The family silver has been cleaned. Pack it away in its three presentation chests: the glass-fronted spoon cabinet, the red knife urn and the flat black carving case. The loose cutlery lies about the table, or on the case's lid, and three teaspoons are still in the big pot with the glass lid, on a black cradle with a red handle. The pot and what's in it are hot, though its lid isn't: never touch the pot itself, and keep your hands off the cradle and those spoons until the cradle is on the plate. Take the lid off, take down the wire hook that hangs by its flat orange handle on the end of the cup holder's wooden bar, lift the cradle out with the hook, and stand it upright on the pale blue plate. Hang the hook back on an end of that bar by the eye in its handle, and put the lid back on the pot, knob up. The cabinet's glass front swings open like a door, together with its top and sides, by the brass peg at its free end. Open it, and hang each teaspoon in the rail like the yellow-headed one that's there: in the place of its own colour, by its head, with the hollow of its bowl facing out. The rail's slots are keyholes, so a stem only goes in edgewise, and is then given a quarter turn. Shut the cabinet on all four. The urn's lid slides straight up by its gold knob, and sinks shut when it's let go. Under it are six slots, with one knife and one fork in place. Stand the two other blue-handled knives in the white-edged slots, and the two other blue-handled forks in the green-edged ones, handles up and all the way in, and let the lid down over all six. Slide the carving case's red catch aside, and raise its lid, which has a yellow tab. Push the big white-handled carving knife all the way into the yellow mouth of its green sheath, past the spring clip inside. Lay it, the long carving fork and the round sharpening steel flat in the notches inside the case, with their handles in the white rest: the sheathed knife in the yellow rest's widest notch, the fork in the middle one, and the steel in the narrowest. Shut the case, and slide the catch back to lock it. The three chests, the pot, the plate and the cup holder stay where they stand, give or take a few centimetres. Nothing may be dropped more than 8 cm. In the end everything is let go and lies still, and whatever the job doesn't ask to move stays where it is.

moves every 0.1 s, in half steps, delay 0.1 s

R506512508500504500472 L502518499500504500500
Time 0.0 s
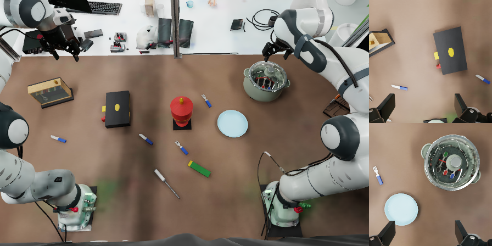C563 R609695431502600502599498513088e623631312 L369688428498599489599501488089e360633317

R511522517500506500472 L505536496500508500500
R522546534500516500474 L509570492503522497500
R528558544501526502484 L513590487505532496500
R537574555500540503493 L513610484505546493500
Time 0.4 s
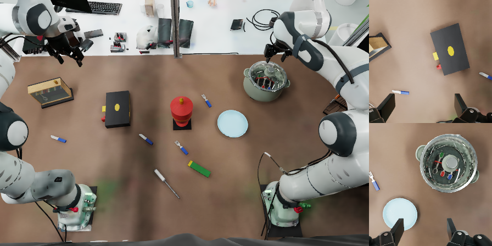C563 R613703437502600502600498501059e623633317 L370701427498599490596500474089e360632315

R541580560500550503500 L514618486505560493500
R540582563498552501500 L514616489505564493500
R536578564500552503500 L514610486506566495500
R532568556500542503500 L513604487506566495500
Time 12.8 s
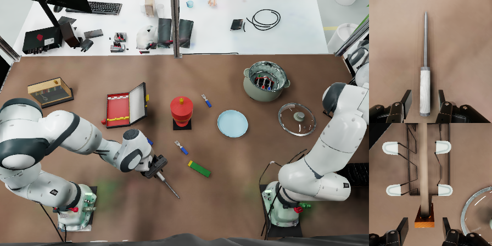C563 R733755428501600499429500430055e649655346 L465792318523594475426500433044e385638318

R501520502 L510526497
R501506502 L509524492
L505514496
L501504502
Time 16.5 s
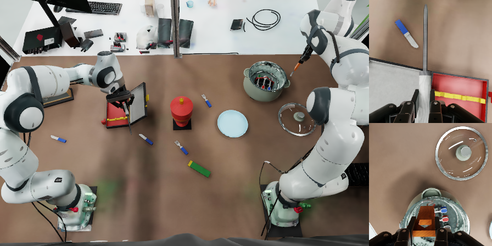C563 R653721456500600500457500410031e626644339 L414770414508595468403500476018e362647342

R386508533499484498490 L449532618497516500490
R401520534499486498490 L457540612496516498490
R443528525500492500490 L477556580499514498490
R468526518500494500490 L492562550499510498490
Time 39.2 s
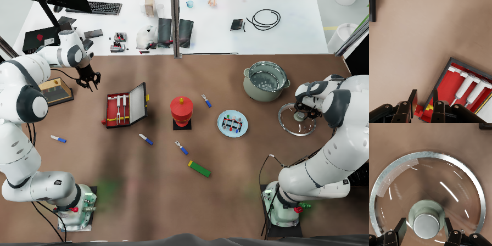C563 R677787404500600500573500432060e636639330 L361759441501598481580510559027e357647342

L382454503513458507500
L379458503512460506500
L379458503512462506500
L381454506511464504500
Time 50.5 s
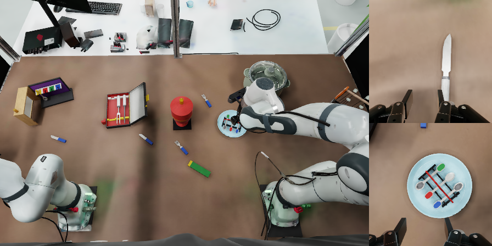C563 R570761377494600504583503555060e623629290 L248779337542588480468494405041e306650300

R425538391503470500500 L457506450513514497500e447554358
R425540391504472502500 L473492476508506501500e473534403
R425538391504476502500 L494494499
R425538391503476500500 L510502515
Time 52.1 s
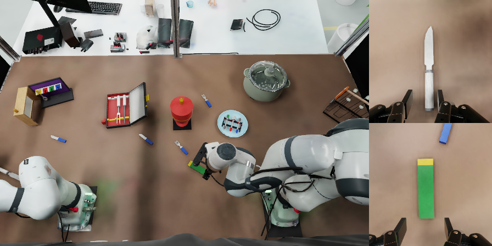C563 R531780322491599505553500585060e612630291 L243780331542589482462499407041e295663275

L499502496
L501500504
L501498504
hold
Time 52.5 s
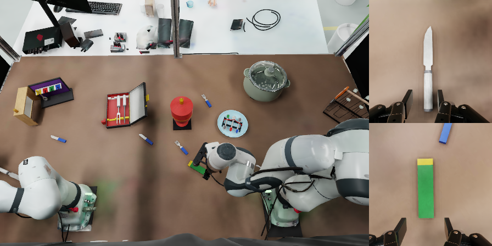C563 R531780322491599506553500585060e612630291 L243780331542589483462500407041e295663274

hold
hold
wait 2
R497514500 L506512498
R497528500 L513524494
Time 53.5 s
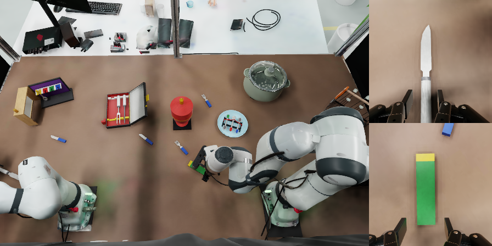C563 R531792322491599505553500585060e602633305 L249792328543589482462500407041e293667271

R491530502 L511526494
R490524498 L510520500
R493514501 L506512501e497514487
R497506503 L502506499e497512484
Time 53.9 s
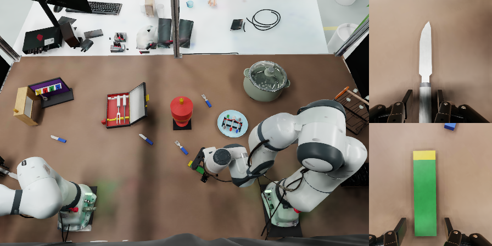C563 R530797322491599506553500585060e597637312 L251796327542589482462499407041e292671267

hold
hold
hold
hold
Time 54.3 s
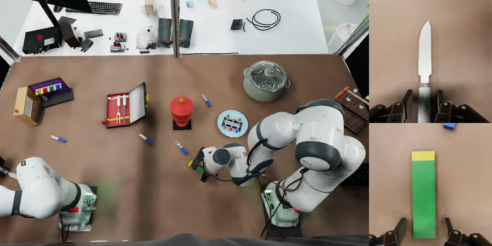C563 R530797322491599506553500585060e596637313 L251796327542589483462500407041e292672265

hold
hold
R499500498502500499460 L500500500500498500460
R499500498502500499460 L500500500500500500460
R498500501500500500460 L500500500502500499463
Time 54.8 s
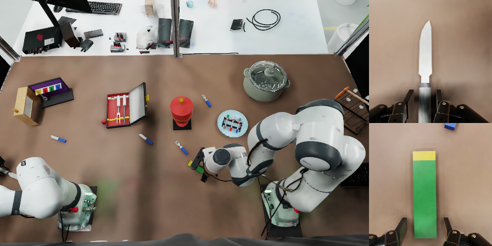C563 R529797322491599506553499585048e596637313 L251796327542589483463500407028e292672265

R500500503500500500460 L500500500500500500473e498518481
R501484502500500500462 L500482500500500500482e502510478
R500468497499500498467 L500464500500500500483
R501434507500496500467 L504430520500498500483
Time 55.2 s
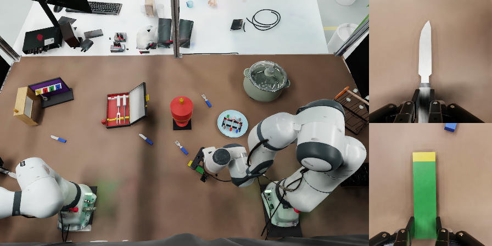C563 R529794322491599506553500585034e599635308 L250793327542589483463500407018e293672264

R501416514500492500467 L514406546
R499396537500484497490 L530392569498498501490
R496382555499478498490e571482391 L540392578498496501490e519460521
R488376577497472500490e562490427 L557400583500494500490e519464518
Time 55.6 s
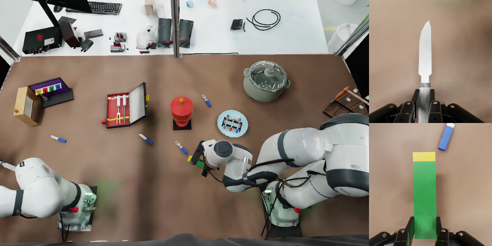C563 R528775330491599506544498590034e610630293 L255772340542589484465500406018e297664266

R490390583496470498490 L565406581502492499490
R489412588497472497490 L577414577500492500490
R486412594497474500490 L587418576498494501490
R487408595499474498490 L596426574499492498490
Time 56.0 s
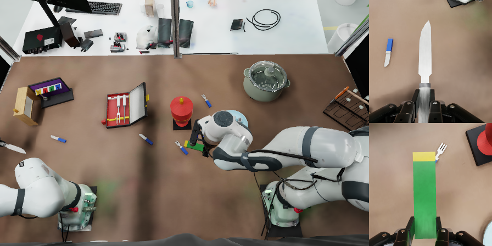C563 R526753349490599503524499597033e617629288 L271753358542590486469500405018e301657270

R487410595499474498490 L599434572499490498490
R485412597499476498490 L604442568500492500490
R485412597497478500490 L611444567501492502490
R488418584499484498490 L618450564500490500490
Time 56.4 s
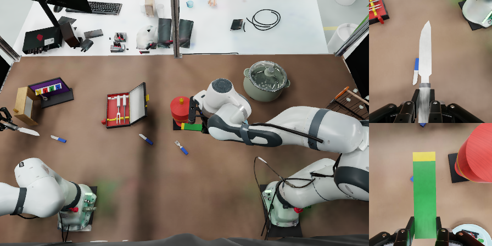C563 R523733370489599501506499600033e616629293 L293740374543589489475500403018e306651274

R490426570499488498490 L618454557500490500490
R492452545500492500490 L621462554500492500490
R495466532 L627464552501492502490
R498488514 L630468547500492500490
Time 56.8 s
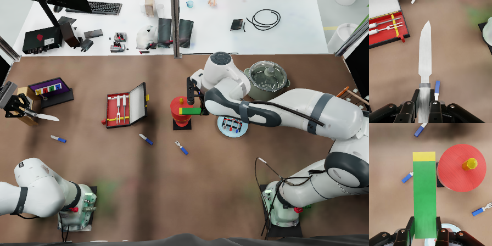C563 R522722381489599500500500600033e614630299 L319731386544590492481500402018e311647277

R498496504 L632470543500490500490
L633476537500490500490e503494516
L634478533500492500490e499496518
L639480526500492500490
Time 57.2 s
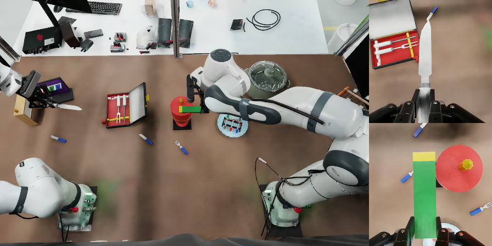C563 R522721381489599500500500600033e614630300 L347725394544590494487500401018e314644280

L638482525500492500490
L639486516500492500490
L641488512500492500490e509490534
L642490504502494499490e504494533
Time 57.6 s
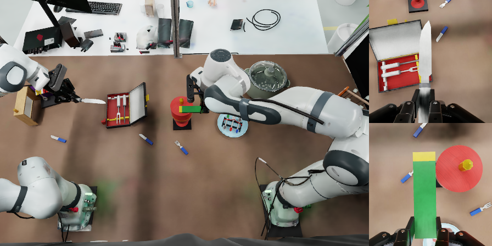C563 R522721381489599500500500600033e614630300 L377722397544590496493499400018e316641286

L640492498500494497490
L639494491499492498490
L639496488500494500490
L643498480500496500490e531484542
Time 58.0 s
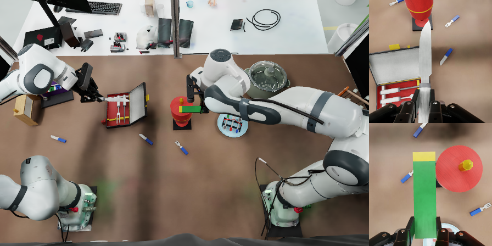C563 R521721381489599500500500600033e614630300 L407720396544590498497500400018e320639293

L638500473500494500490e528488541
L634500466
L634502462501496502490
L621504459
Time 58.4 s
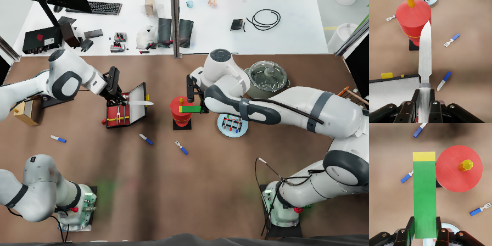C563 R521721381489599500500500600033e614630300 L436720388544590499499500400018e329635301

L605502461500496500490
L568500473e525494518
L547500482e515498516
L519500495
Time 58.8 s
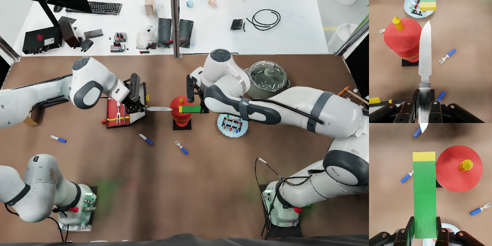C563 R521721381489599500500500600033e614630300 L453721381544590500501500400018e337633304

L506500501
hold
hold
R493500501 L508502501
R486502501 L516502500502500499490
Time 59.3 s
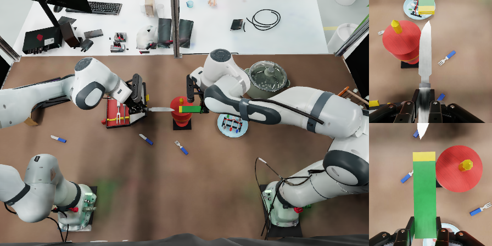C563 R521721381489599500500500600033e614630300 L454721381544590500501500400018e337633305

R488502502 L514502499
R496502501 L506500498
hold
hold
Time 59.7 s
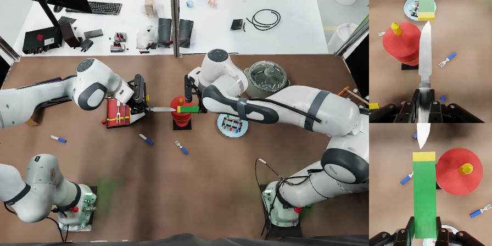C563 R519722382489599500500500600033e613630302 L455721381545589501501501400018e339633305

hold
R498498501
R495498504
R493500503
R491502502
R490502500
R490500500
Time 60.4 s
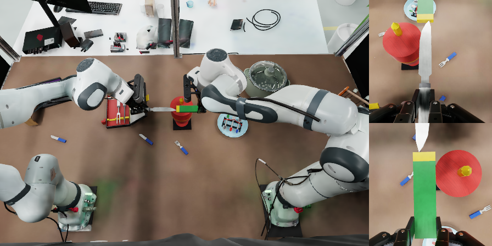C563 R518722382489599500500500600033e612631302 L455721381545589501501500400018e338633305

R494500499
hold
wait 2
R492500499 L508500501
R484500500 L516500500
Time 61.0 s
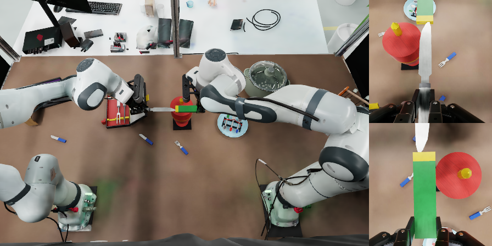C563 R517721382489599500500500600033e611631303 L456721381545589501501500400018e339632305

R477502500 L522500502
R484502503 L518502503
R486500501498498501490 L517502502
R483500501 L518502501
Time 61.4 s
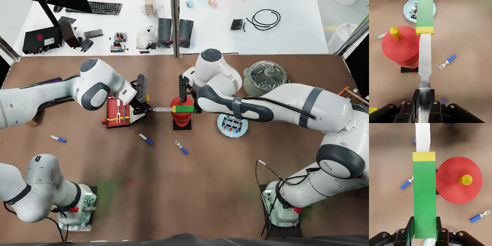C563 R514722382489599500500500600033e610631305 L459721381545589501501500400018e342632306

R477500500 L522502502
R477500500 L524502504
R486500501 L517502505
R482498499 L518500501
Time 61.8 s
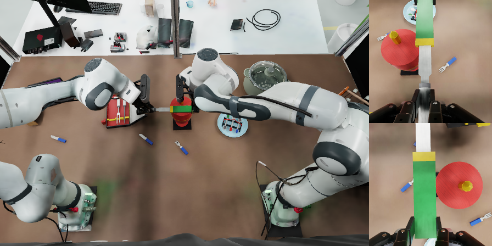C563 R511722382489599499499500600033e608632308 L462721381545589501501500400018e345631307

R472498497 L526500500
R473500499 L525500503
R478502502 L522502505
R483500501 L517500505
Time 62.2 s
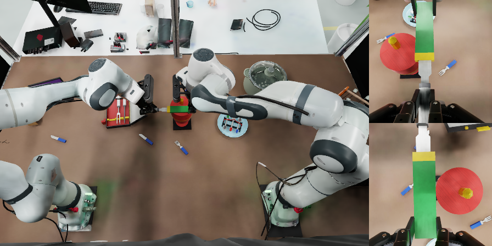C563 R506722382489599499499500600034e607633309 L466721381545589501501500400018e348631307

R482500499 L520500502
R479500499 L521500504
R476500499 L522500502
R483500501 L518502503
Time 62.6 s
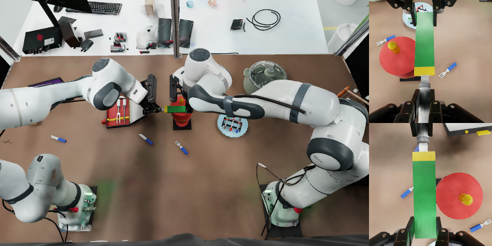C563 R503722382489599499499500600034e605634311 L470721381545589501501500400018e351631307

R490500500 L510500502
R496500501 L504500502
R494500499
R494500499
R494500499
R494500499
R494500499
R494498499
R496498498501500502522 L503498500
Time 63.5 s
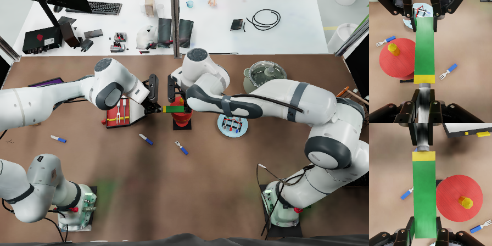C563 R502722382489599499499501600034e604634312 L471721381545589501501500400018e353631308

R496498498501500502522 L503498500
R496498498501500502522 L503498500
R503502497500500500515 L501502502
R508484501499500498507 L497502503
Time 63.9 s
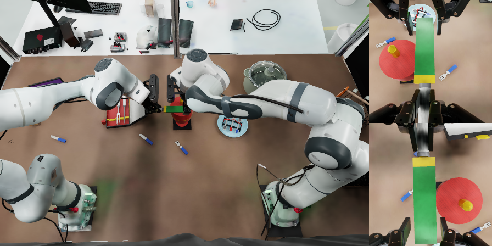C563 R501722382488599500499500600056e605634312 L471721381545589501501500400018e353631308

R508462501
R513436500500496500500 L484500500
R520430502500494500500 L467500501
R549464509502478499500 L433504506501508502490
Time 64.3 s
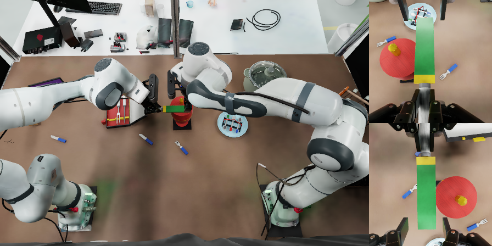C563 R504711383488599500497500600055e607633310 L469721381545589501501500400018e350631308

R569498516503462495500 L411508508503514503490
R593546523503454495500 L392522525502526506490
R600566525505450496500 L389532541505538509490
R604586527504452499500 L393542555503542510490e478514533
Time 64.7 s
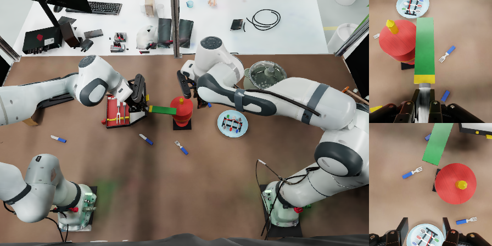C563 R521717387493600499464498593055e611631305 L447726387541591495482503402018e340633309

R601590526504454499500 L403544558502544509490e491512540
R597592525503456497500 L410550560501548507490
R597594525505456496500 L408550564499548506490
R598596526505458496500 L419550565499546506490
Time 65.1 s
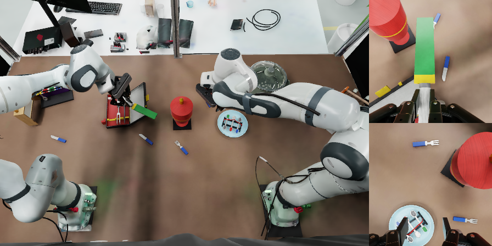C563 R543736393495600499434497575055e615630303 L426736399532593484449503414018e341635316

R555556514502478499500 L457530540498528504490
R555554517502480499500 L455534539497526503490e496522552
R529530510502482499500 L465526526498522501490e480522542
R566566518500480497500 L441544545494528499490
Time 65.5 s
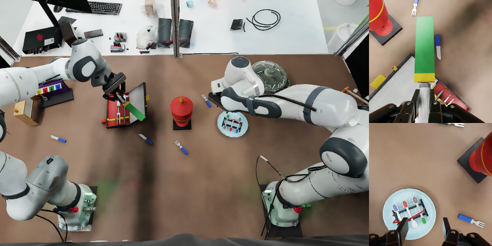C563 R555749396496600499423498564055e616631306 L416743408526594477432501426018e343639326

R579582524502468496500 L430554557497544500490
R604604530502468496500 L419570568494550502490
R602604531503470497500 L423572570493546501490
R587582525502474499500 L423574567493546501490
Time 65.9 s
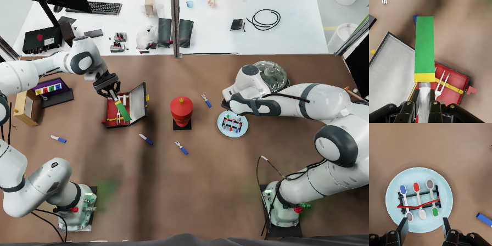C563 R574768401499600499410500544055e616632313 L400757420518593467411501454018e336653343

R579570524502480499500 L431576564492546499490
R555548517500486500500 L443586554490542498490
R537534511500492500500 L452588546490536498490
R514512504 L470574527494522499490
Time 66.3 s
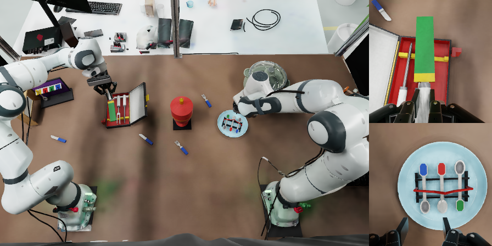C563 R587780405500600499406500534055e616635321 L387776431508590458401501484018e334670358

R504502502 L486562514497510500490
L494548502
L496542501
L498522501
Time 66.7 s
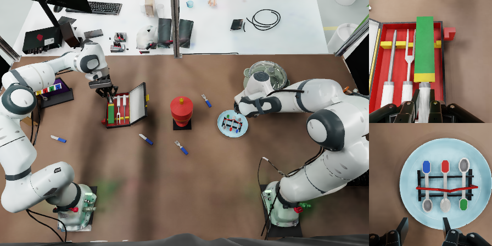C563 R588780405500600499406500534055e616635322 L386787433507590456401502488018e335678363

L498504501
L498496501
hold
hold
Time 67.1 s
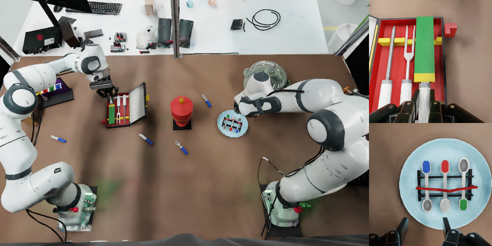C563 R587780405500600500406500534055e616635322 L386787433507590456401502488018e335679363

hold
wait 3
L498506501497502503490
L498512501494502502490
L501514504493502501490
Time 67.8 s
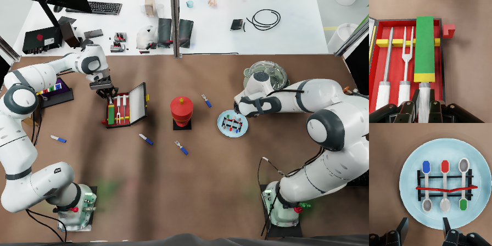C563 R587780405500600500406500534055e616635322 L385788433505589454401500489018e336680364

L501514504
L498512504
L500514503
L500512503
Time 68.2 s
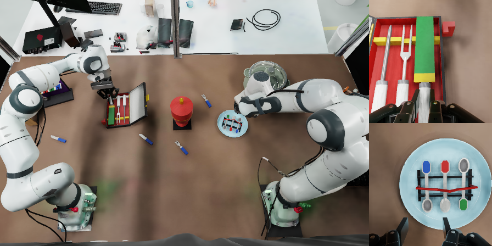C563 R587780405500600500406500534055e616635321 L385791433505588453401500489018e337683366

L501514502
L500514503e494520505
L503516503e492522506
L501510502
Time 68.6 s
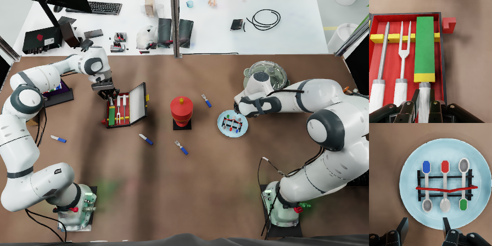C563 R587780405500600500406500534055e616635321 L386794433505588453401500489018e337685366

hold
hold
hold
R500512497500500500476 L500502497
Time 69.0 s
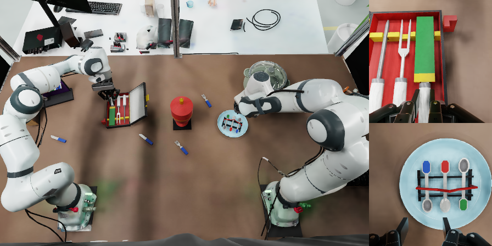C563 R587780405500600500406500534055e616635322 L385794433505588453401500489018e336686366

R499526493500500500476 L501502494
R498548491502500499479 L501502492
R497560490502502499488 L500502490
R498552494 L501502489
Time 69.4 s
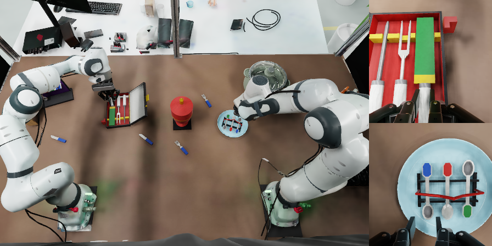C563 R587788402500600500406500534031e615637326 L386794432505588453401500489018e335685366

R500536500 L502502490
R504522505 L501502494
R503522503
R501514504
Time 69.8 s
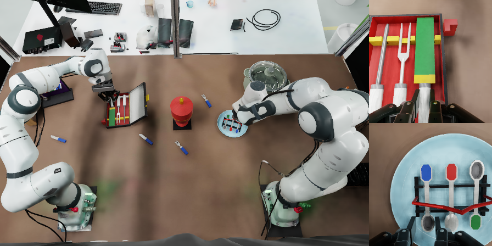C563 R587794402500600500406500535031e614639330 L386794431505588453401500489018e335685366

R500506503
hold
hold
hold
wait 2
